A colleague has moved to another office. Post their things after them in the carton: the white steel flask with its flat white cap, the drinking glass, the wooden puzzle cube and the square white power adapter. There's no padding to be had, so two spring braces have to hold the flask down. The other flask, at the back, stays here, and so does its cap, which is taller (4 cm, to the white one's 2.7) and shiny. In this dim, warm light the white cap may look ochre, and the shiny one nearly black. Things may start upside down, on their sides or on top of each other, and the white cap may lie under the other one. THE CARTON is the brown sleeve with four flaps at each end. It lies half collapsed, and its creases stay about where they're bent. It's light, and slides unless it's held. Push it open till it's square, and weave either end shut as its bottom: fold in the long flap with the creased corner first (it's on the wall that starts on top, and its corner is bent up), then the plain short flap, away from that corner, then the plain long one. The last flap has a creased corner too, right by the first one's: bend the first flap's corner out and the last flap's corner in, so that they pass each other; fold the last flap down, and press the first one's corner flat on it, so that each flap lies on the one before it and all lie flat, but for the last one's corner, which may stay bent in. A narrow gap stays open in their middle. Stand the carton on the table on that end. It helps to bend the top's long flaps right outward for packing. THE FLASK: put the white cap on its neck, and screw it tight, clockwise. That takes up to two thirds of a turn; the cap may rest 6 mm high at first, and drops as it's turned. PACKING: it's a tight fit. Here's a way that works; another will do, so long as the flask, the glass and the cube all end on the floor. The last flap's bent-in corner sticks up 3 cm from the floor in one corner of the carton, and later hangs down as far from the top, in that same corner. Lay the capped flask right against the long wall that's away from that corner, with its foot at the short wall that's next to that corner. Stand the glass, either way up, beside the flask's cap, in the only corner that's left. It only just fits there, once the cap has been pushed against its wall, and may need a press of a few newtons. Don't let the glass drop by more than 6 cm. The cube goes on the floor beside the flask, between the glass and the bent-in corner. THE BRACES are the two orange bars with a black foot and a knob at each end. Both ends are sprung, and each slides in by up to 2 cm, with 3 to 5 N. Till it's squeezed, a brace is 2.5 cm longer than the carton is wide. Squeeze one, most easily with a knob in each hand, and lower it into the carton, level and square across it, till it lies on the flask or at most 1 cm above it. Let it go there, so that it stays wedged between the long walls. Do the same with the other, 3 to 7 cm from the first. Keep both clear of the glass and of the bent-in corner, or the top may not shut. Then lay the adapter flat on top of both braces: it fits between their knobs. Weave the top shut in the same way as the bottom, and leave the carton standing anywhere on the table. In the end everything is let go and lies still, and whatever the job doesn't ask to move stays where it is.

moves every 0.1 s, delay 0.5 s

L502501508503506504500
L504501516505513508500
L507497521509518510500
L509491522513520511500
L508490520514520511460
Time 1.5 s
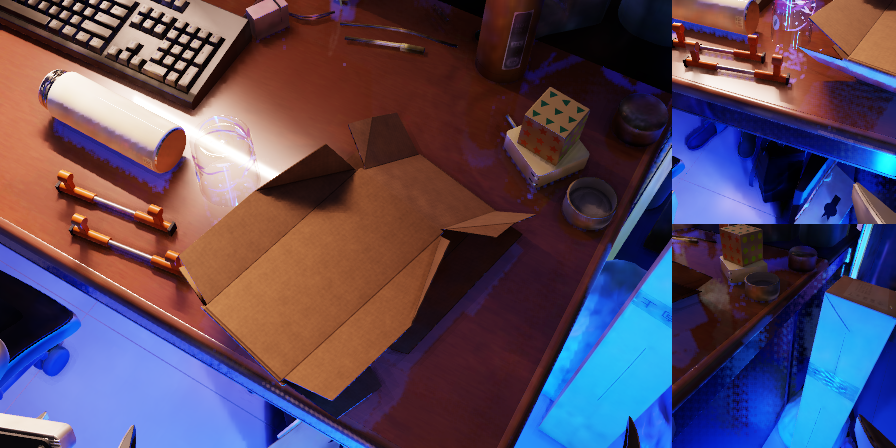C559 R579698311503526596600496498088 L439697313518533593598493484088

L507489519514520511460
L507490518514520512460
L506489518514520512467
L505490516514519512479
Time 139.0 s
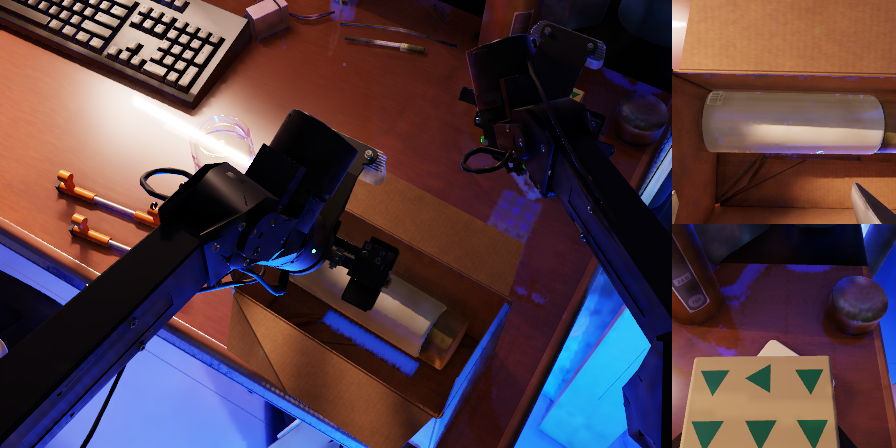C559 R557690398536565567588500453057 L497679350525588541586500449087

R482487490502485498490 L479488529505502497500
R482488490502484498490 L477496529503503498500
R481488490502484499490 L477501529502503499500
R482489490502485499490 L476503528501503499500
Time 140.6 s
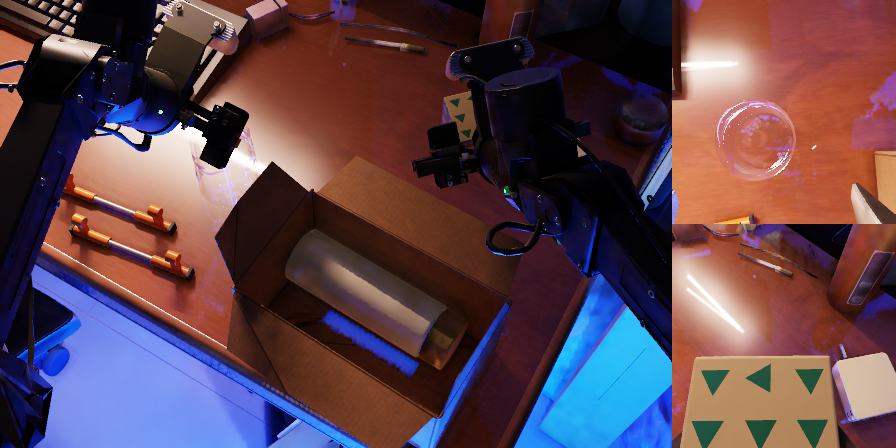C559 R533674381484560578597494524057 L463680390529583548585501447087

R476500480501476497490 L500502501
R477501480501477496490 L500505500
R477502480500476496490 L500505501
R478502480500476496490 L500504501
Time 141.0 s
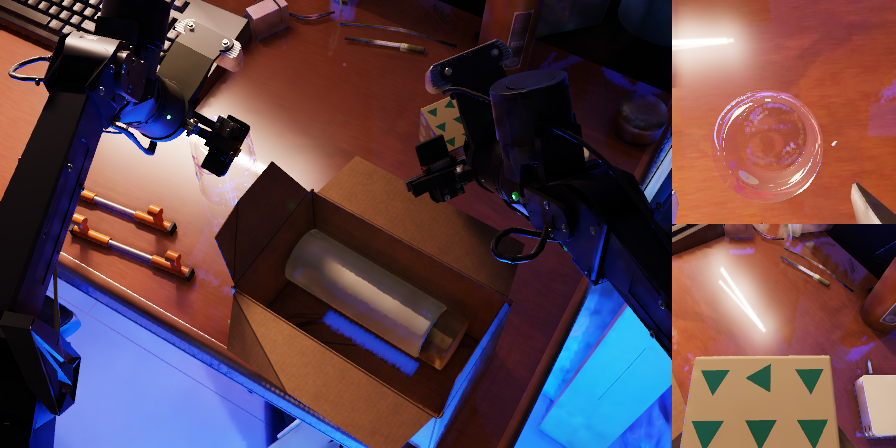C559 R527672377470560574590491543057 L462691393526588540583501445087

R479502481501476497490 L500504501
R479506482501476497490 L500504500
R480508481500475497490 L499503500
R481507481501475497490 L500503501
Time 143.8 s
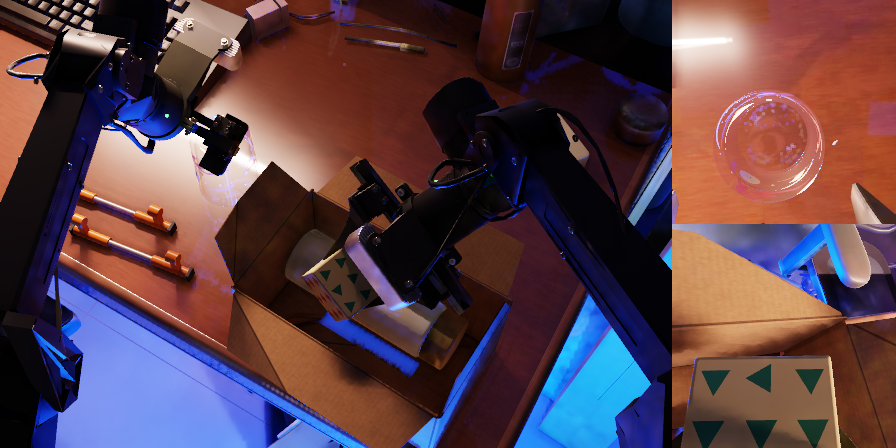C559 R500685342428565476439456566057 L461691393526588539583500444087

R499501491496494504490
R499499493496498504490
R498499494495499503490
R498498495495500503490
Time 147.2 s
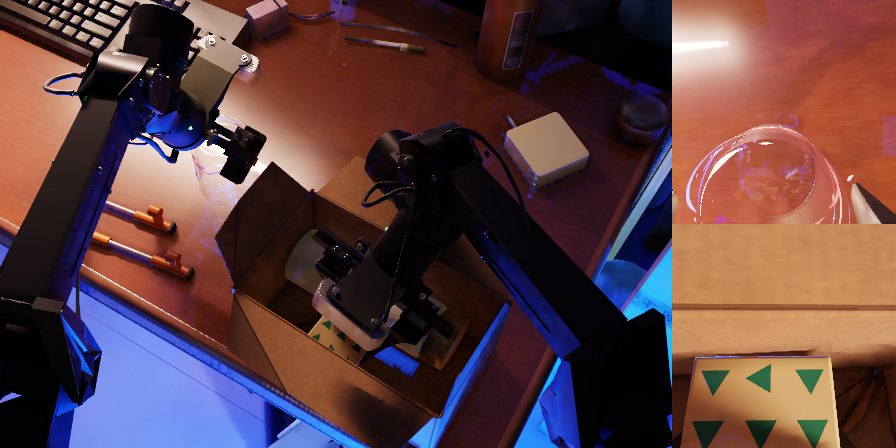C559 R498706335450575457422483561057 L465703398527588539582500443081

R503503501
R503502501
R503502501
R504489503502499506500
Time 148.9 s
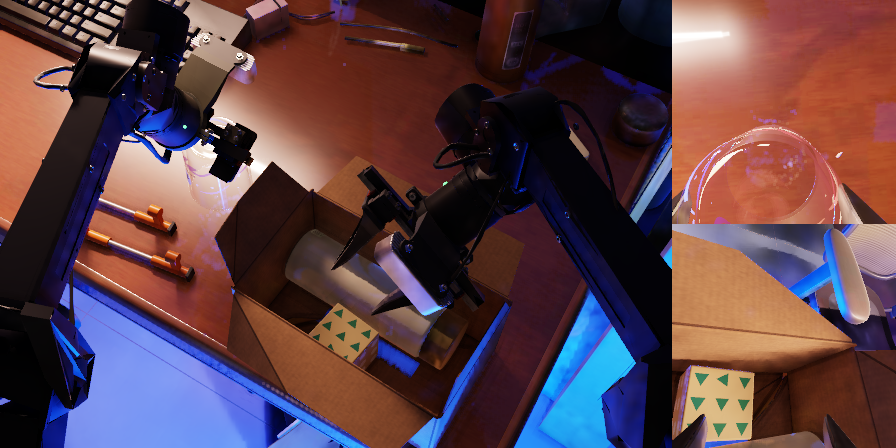C559 R501683341424556467437449558047 L464698394525589538583500445074

R505467511483517501500 L502494502
R506471512483517501500 L502493503
R508474514483516502500 L502494503
R509477515483516502500 L502494503
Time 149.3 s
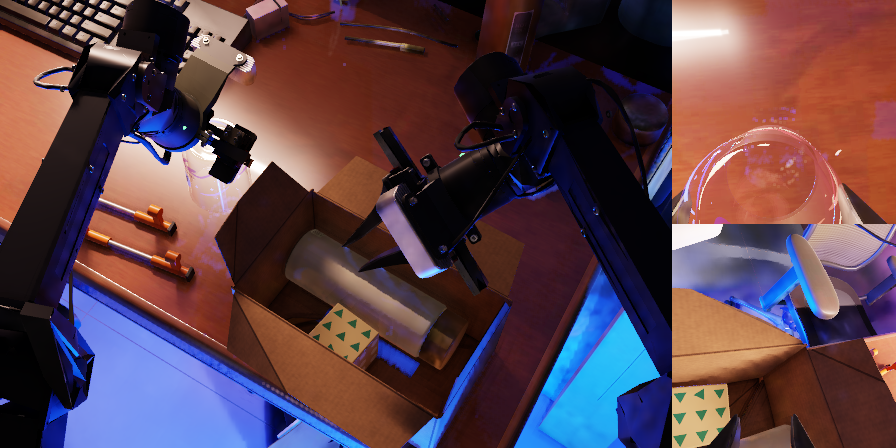C559 R501671343418550474449454572025 L464698394525589538583500445074

R511480516483515502500 L502495503
R512484516483515502500 L502496503
R513488517483515503500 L502496503
R514492518483514503500 L502496503
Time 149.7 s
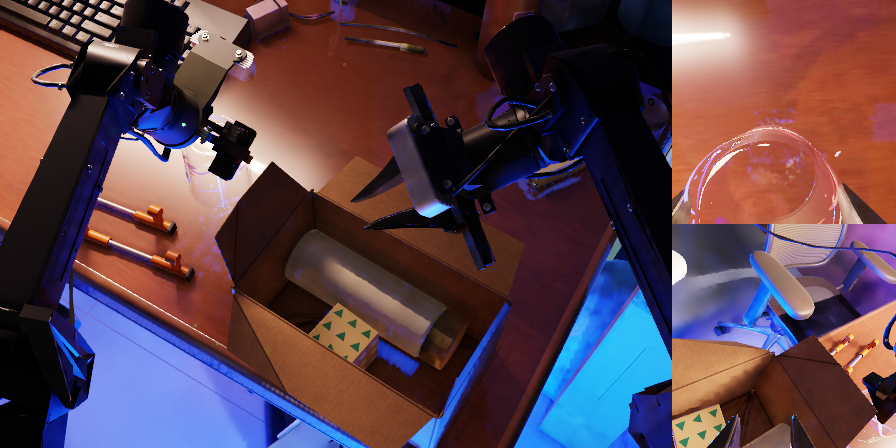C559 R503659347412543481467470589025 L464697394525589538583501445074

R515495518484514503500 L502496503
R515498517483513503500 L502496503
R515501518483513503500 L502496503
R516503517483512504500 L502496503
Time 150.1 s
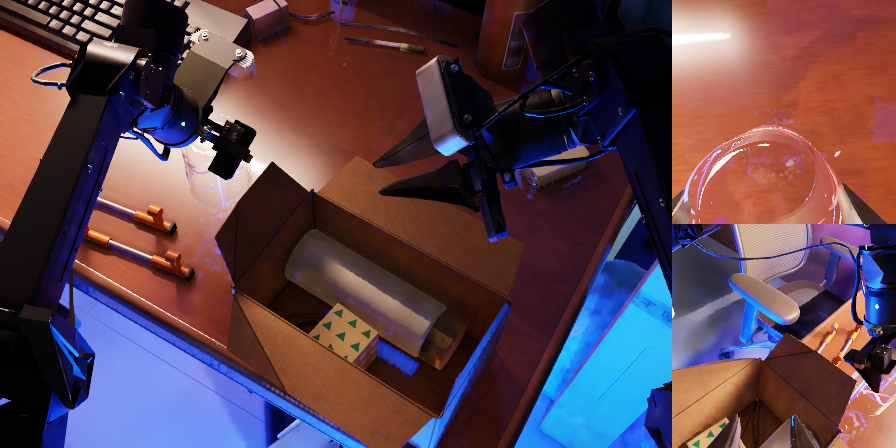C559 R508654352408537489485491598025 L464697394525589538583501445074

R516507517483512504500 L502496503
R516508517483512504500 L502496503
R515510516483511504500 L502496503
R515511515483510504500 L502496503
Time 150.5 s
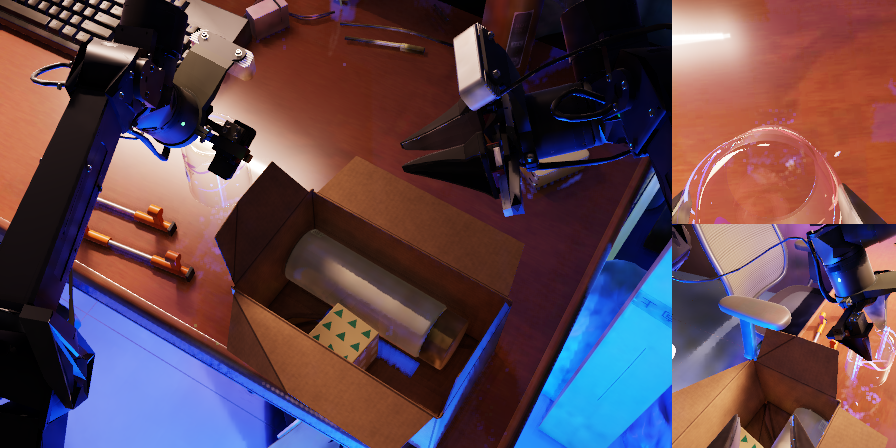C559 R514654358405531497501515599025 L464697394525589538583501445074

R514513514482509505500 L502496503
R513514513482509505500 L502496503
R511515512482509505500 L502496503
R510515511483508504500 L502496502
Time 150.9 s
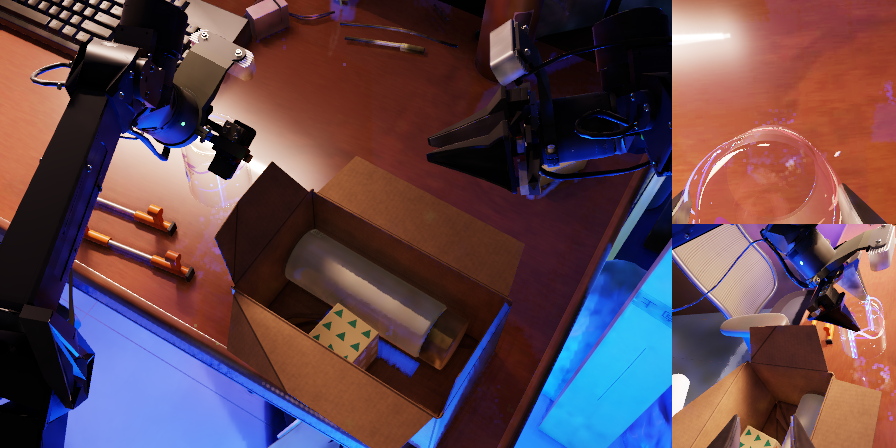C559 R520659363403525503514540591025 L464697394525589538583501445074

R510515510483507505500 L502496502
R509516509482506505500 L502496502
R508519509481506505500 L502495503
R506519508481505504500 L502495503
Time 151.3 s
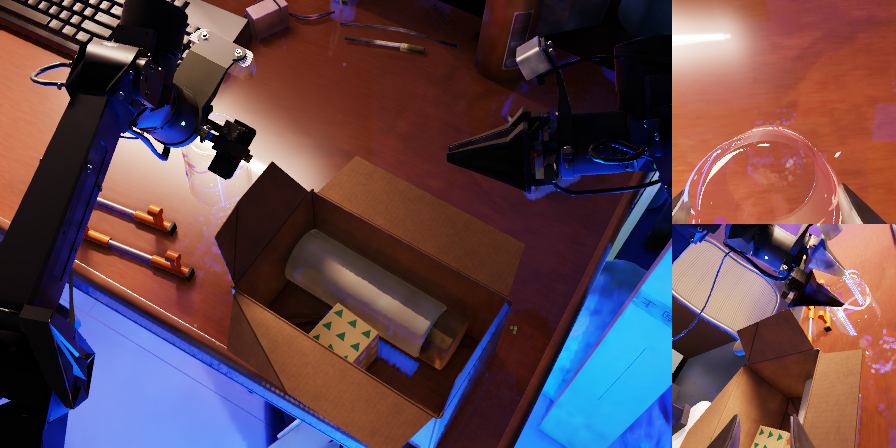C559 R525667367402520508519564575025 L464697395525589538583501445074

R504512507488503502500 L502495502
R502511505490503502500 L502495502
R502511504490502502500 L502495502
R502512505489503502500 L502494503
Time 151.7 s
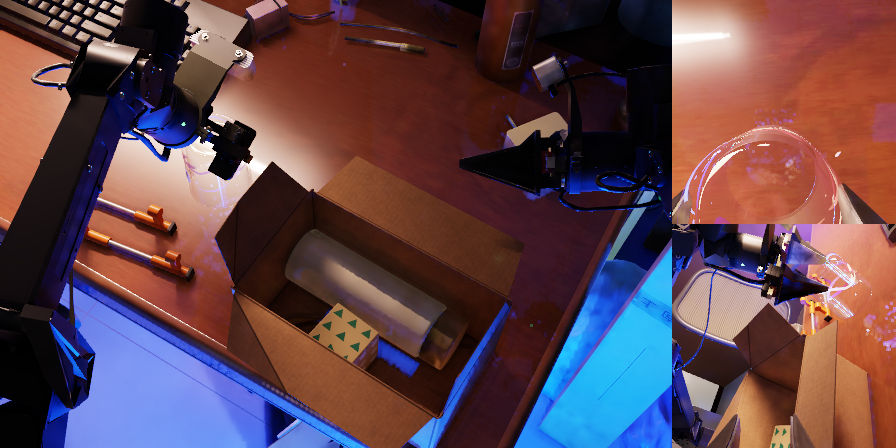C559 R529674368402515511519582554025 L464697394525589538583500445074

R502507504493502501500 L502494503
R501505504495502501500 L502493503
R501506504495502501500 L502495502
R500508504495502501500 L502496502
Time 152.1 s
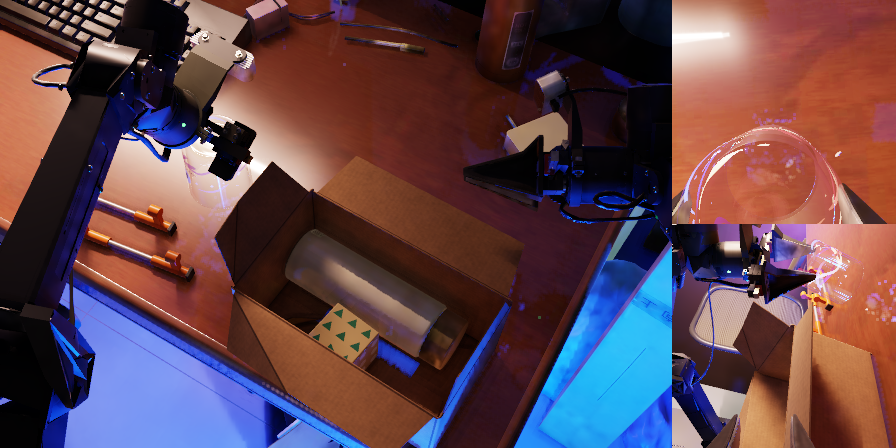C559 R530679369401513511516592537025 L464698394525589538583500445074

R501508504494502500500 L502496502
R501507504494502500500 L502494502
R501506504496501500500 L502495502
R501503504 L501496502
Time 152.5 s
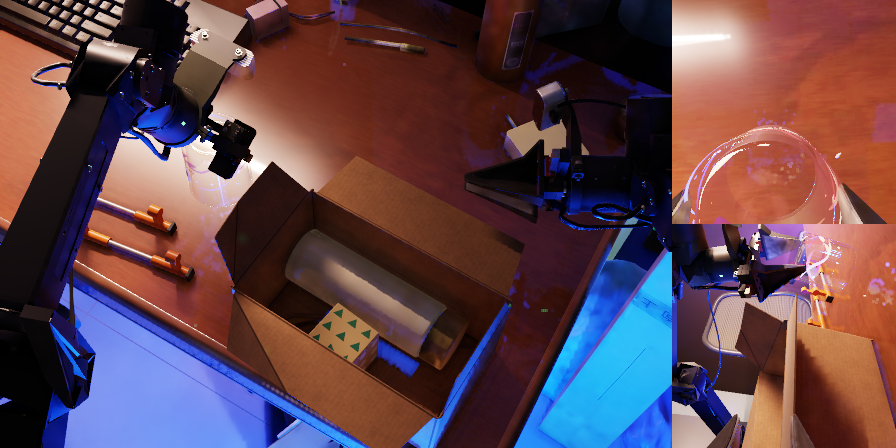C559 R531682369401511511513596525025 L464697395525589538583501445074

R500501504 L501495502
R500498504 L502495502
R500498504503502499500 L502495502
R500498504502502499500 L502495502
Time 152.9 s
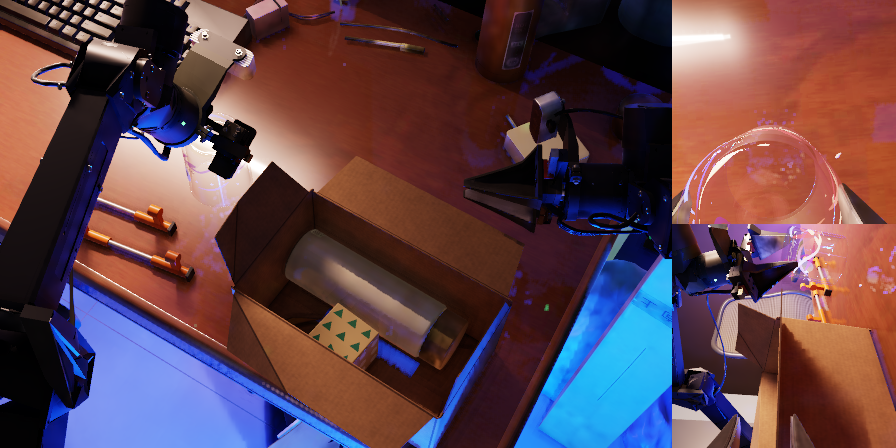C559 R531685369401510510511598515025 L464697395525589538583501445074

R500498504503502499500 L502495502
R500497504503501499500 L502495502
R500497504503501499500 L502495502
R500497504503501499500 L502494502
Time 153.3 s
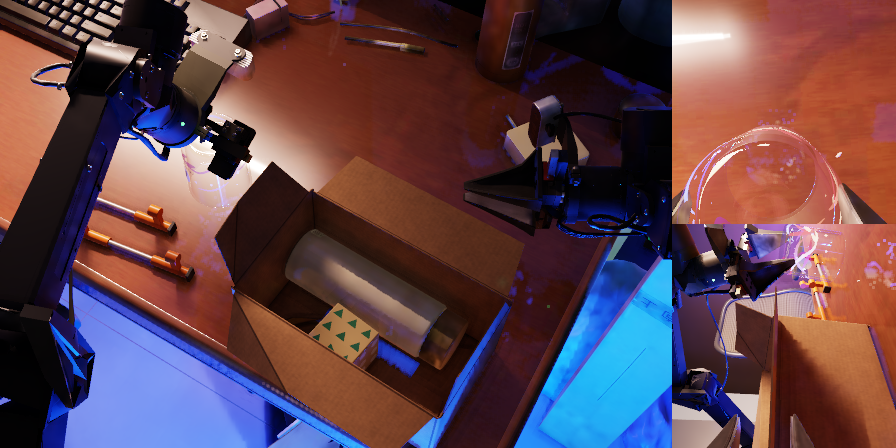C559 R531686369401509510511599513025 L464697395525589538583500445074

R500498504503502498500 L502495502
R500498504503502498500 L502495502
R500498504504502498500 L502495502
R500498505504502498500 L502495502
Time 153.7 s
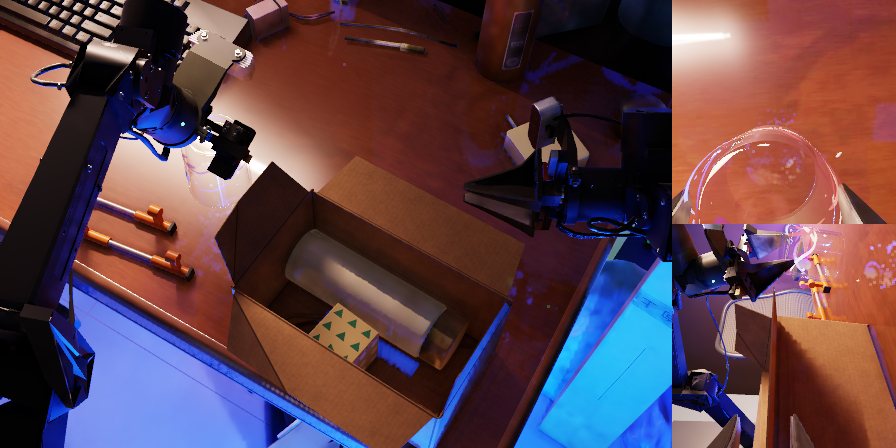C559 R531686369401509510510599512025 L464697395525589538583500445074

R500498505504502499500 L502495502
R500498504504502499500 L502495502
R500498504503502498500 L502495502
R500497504503501498500 L501494502
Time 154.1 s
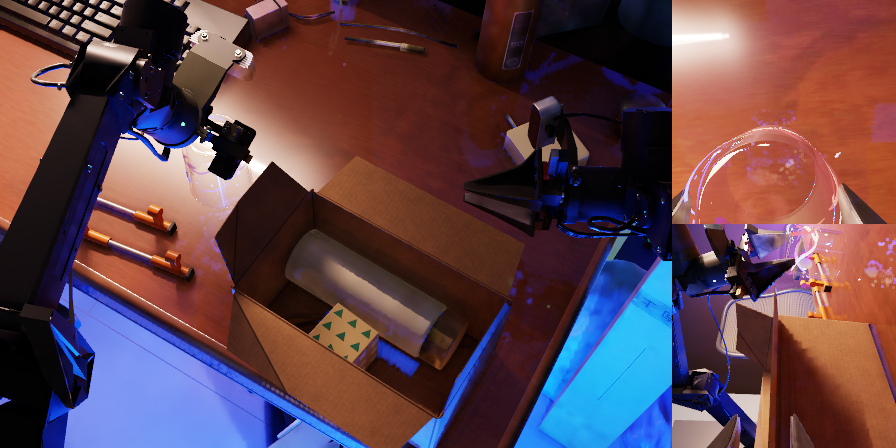C559 R531686369401509510510599512025 L464697395525589538583500445074

R500497504504502498500 L501494502
R500498504504502499500 L501495502
R500499505503502499500 L501495502
R500496505504502498500 L501495502
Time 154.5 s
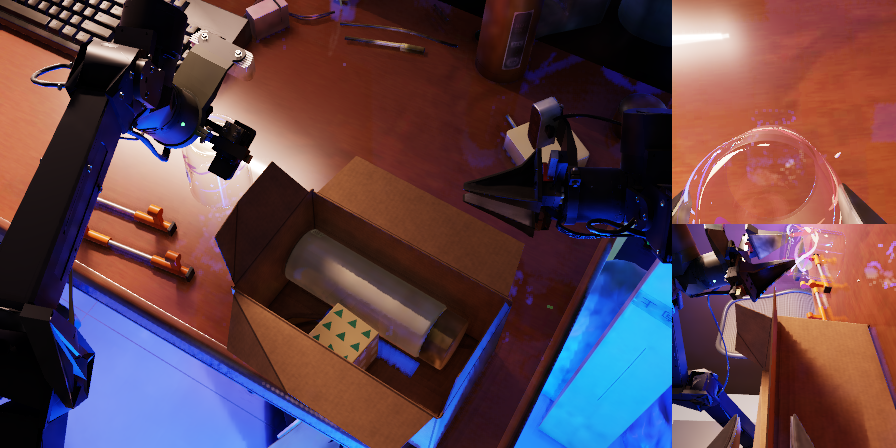C559 R531686369401509510510599512025 L464698395525589538583500445074

R500497504503502498500 L501496502
R500497504504502498500 L501496501
R500497505504502498500 L501497501
R500497505504502498500 L501497501
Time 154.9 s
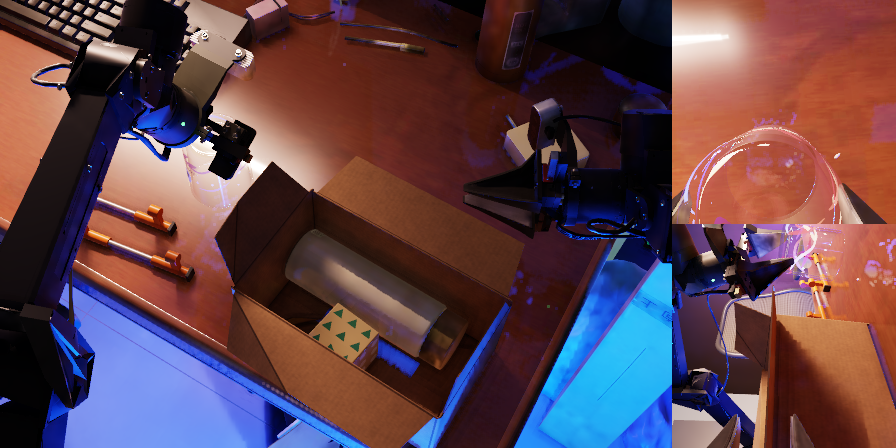C559 R531687368401509510510599512025 L464697395526589538583500444074

R500497505504502498500 L501497501
R500496505504502498500 L501497501
R500496505504502498500 L501497501
R500497505504502498500 L501497500
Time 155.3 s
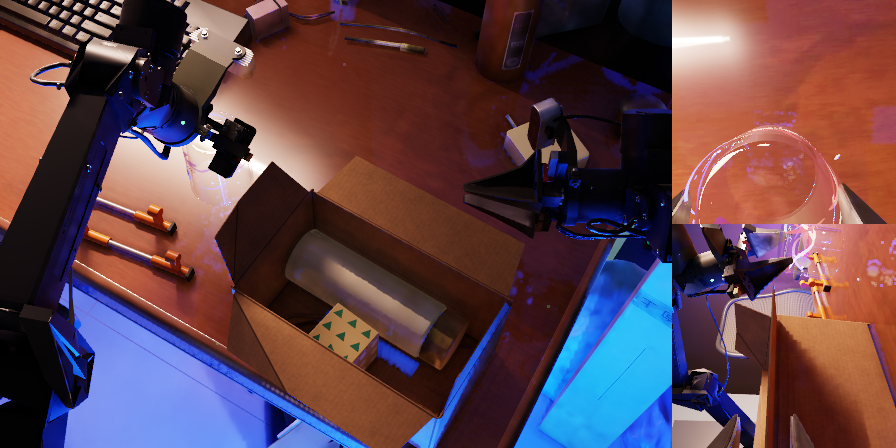C559 R531687368401509510510599512025 L464697395526589539583500444074

R500497505504502498500
R500497505504502498500
R500497505504502499500 L501496501
R500497505503502499500 L501496501
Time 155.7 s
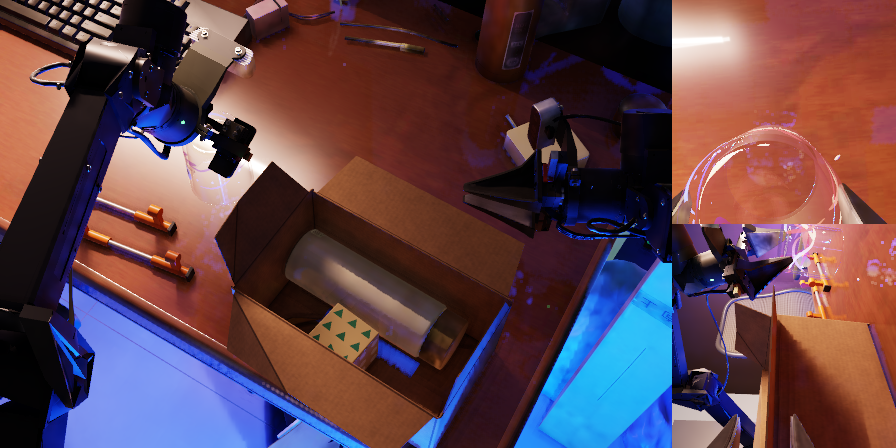C559 R531686368401509510510599512025 L464697395526588539583500444074

R500497505503502498500 L501496501
R500497504503501498500 L501496501
R500497504504501498500 L501496501
R500498504504502498500 L500496501
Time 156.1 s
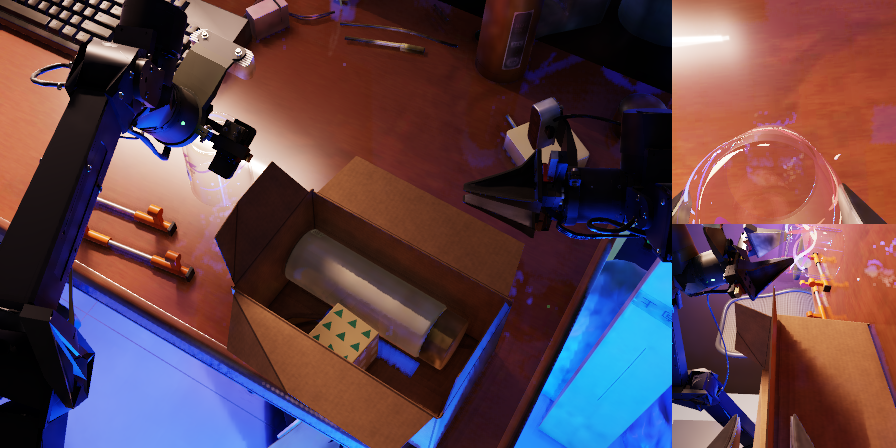C559 R531686368401509510510599512025 L464697395526589538583500444074

R500500504503502499500 L500496501
R500499504503502499500 L501497501
R500498505503502499500 L501497501
R500497504503502498500 L500497501
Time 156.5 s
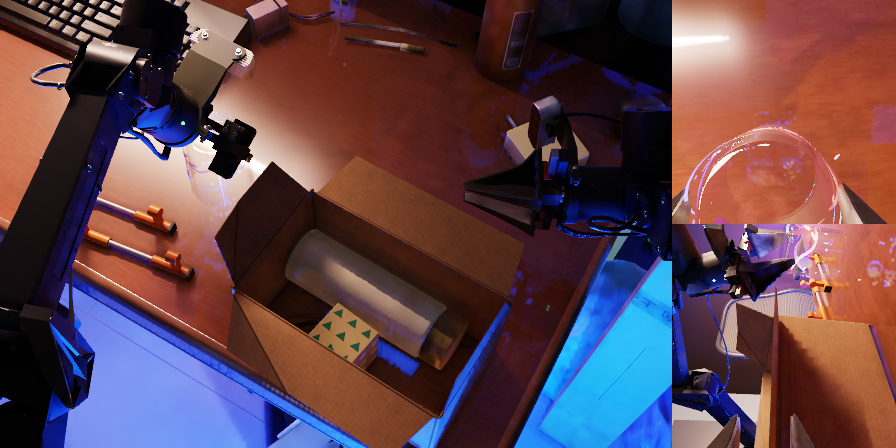C559 R531686369401509510510599512025 L464697395526589538583500444074

R500498504503502498500 L500497501
R500498504503502498500 L501497501
R500497505504502498500 L500496501
R500497505504502498500 L500497501
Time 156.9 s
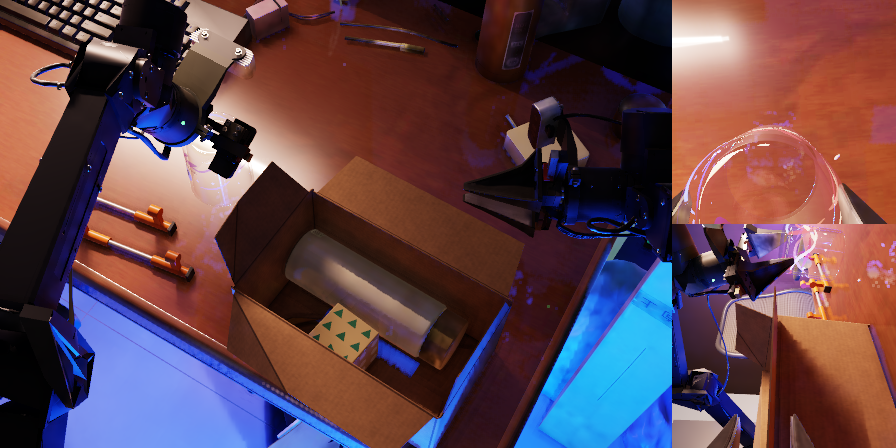C559 R531686369401509510510599512025 L464697395526589538583500444074

R495498504504501499500 L495483499505503499490
R490499503504501500500 L490469496509505499490
R485500503503501501500 L486457497512507499490
R489498504503502501500 L490466501511505499490
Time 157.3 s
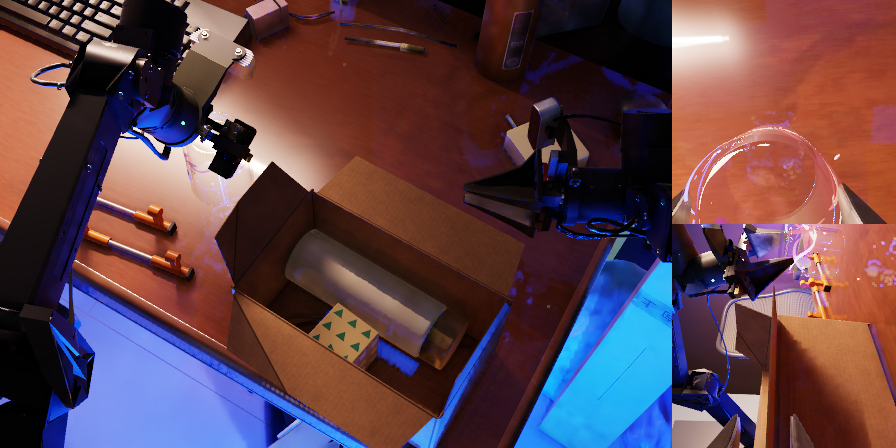C559 R531686368401509510510599512025 L464697395526589538583500444074

R490497503504503500500 L494471497508506498490
R489499502503503499500 L496471491507507498490
R485498501503503498500 L496462488508508498490
R489496503504503499500 L497469493507506498490
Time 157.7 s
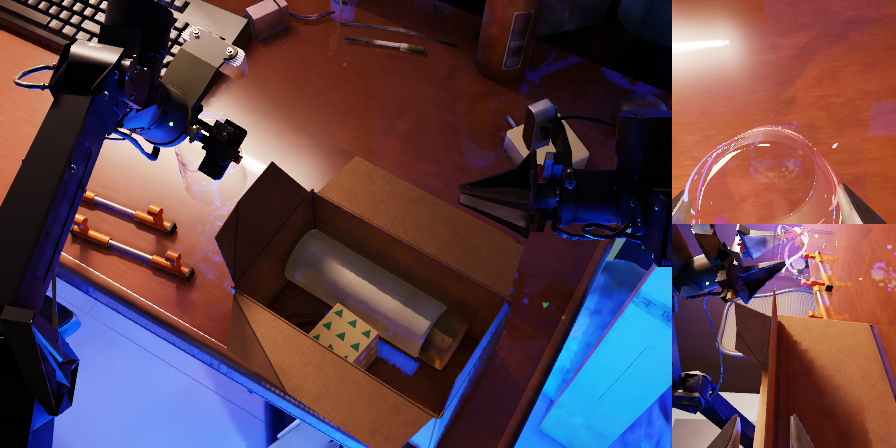C559 R529687368401508509509599512025 L462691393528587541581502442074

R491496503504503499500 L500472490506506498490
R490497502504504499500 L503473484504507498490
R486497501504504499500 L505464480506508497490
R489496503504503499500 L504472487505506497490
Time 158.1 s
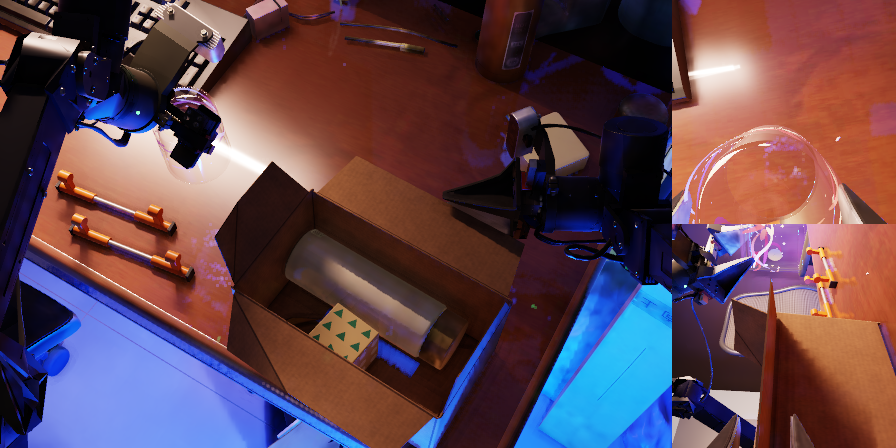C559 R525688367401507508508599511025 L458680391532582548577506437074

R495494506505503499475 L507476485503506498490
R499494507504504499475 L510478481501506498490
R500494507504504499488 L514470475502508497490
R500496507504504499500 L513474482503506497490
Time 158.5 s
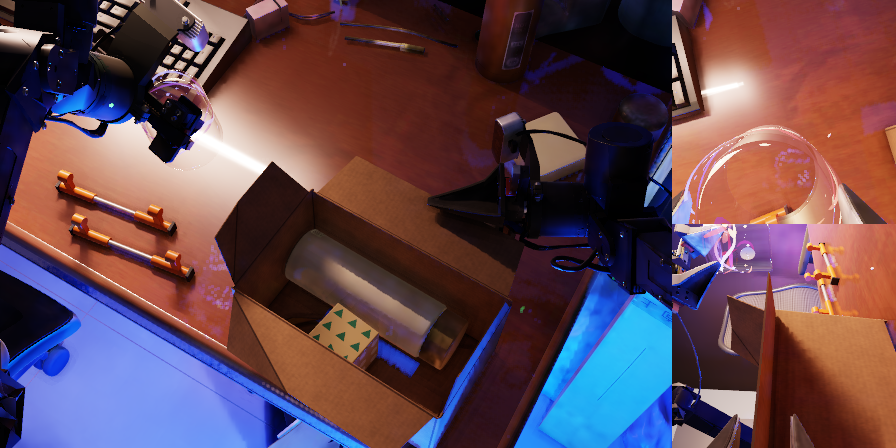C559 R521689365401507508508599511025 L458669387537578551573509432074

R500496507504504499500 L516479481501507497490
R500496507505504499500 L519482478499507498490
R500496507505504499498 L523479472499508497490
R500496507505504499498 L517483480500506497490
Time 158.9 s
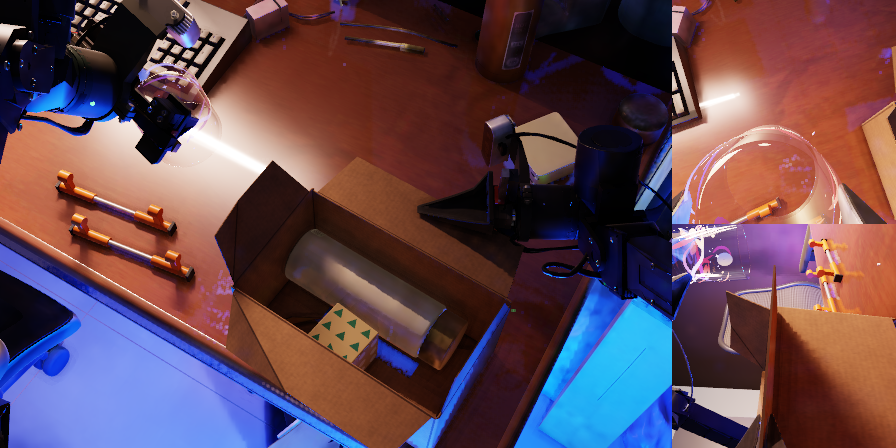C559 R519688364400507507507599511003 L459660381542575551569510428074

R500496507505504499498 L520485479499506497490
R500496507505504499498 L522488477497506498490
R499496507504503499498 L526487471496506498490
R500496507504503499498 L520489479498505498490
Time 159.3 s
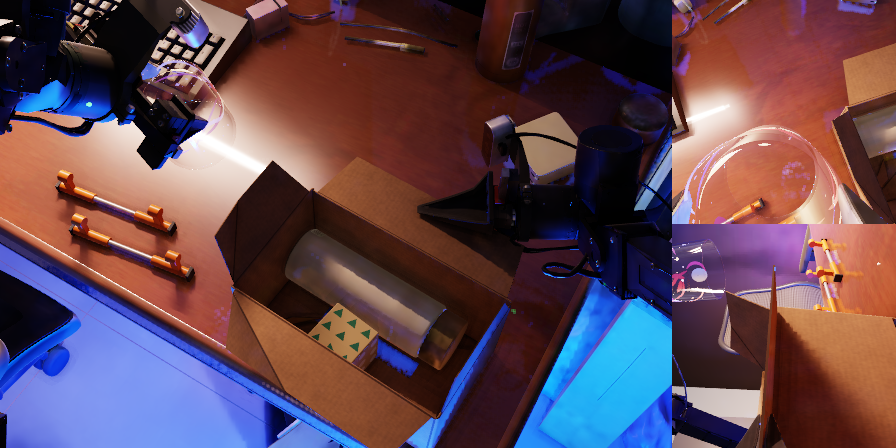C559 R519689364400507507507599511003 L464652373547574548564509424074

R500496507504503499498 L520493480497504498490
R499496507505504499498 L524495478497504499490
R500496507505504499498 L530495472496506500490
R500496507505503499498 L522495480497505499490
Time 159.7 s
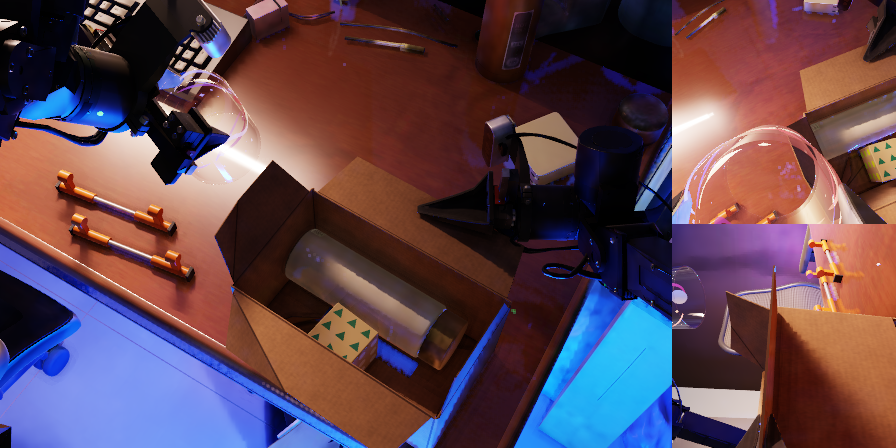C559 R519688364400507507507599511003 L472647365552574543558507419074

R499496507504503499498 L520501482496504500490
R499496507504503499498 L523504481495503501490
R500496507504503499498 L532505475495505501490
R500496507504503499498 L523503481496504500490
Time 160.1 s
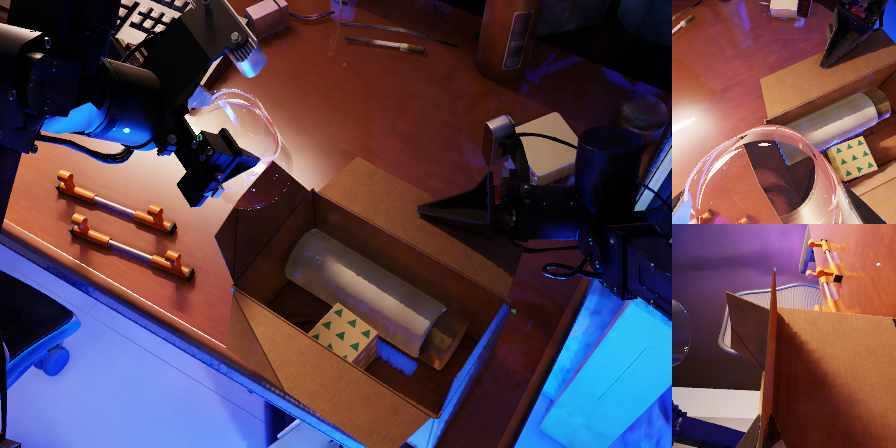C559 R519688364401507508507599511003 L480644356555575538553504415074

R499496507504503499498 L520506485497504502490
R500496507505504499498 L523511484497504503490
R500496507505504499498 L531515479496506503490
R499496507505503499498 L523511486497504502490
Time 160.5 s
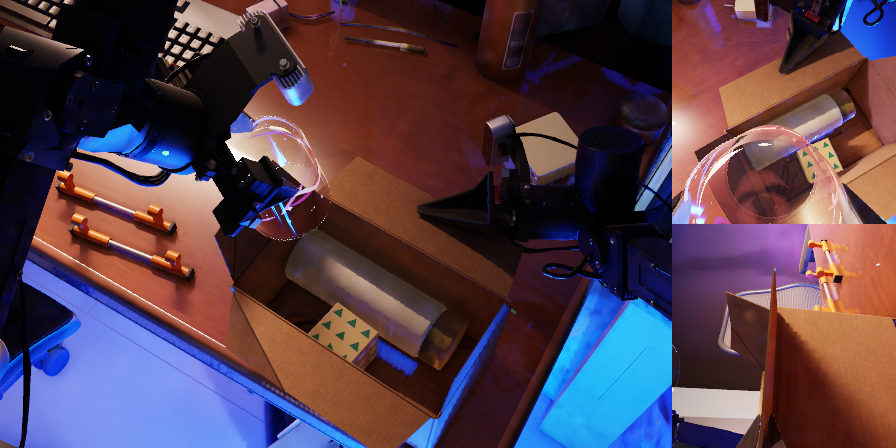C559 R519688364401507508508599511003 L489644348556577531548500412074

R499496507504503499498 L520511491499504503490
R500496506504503499498 L522518492499505504490
R500496507504503499498 L528523489498506505490
R499496507504503499498 L522519492498505504490
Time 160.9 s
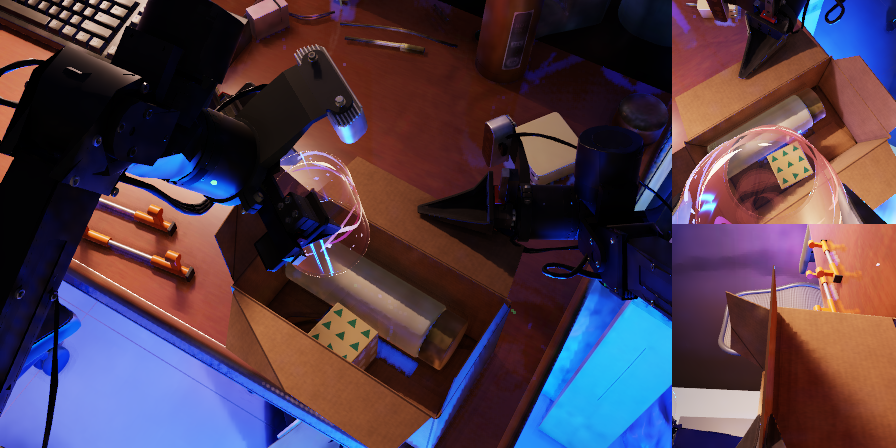C559 R519688364401507508508599511003 L498647340556580524542498409074

R499496507505503499498 L516517497499504504490
R499496507505503499498 L512517499500503504490
R500496507505503499498 L512518500501503504490
R500496507505503499498 L512515499501504503490
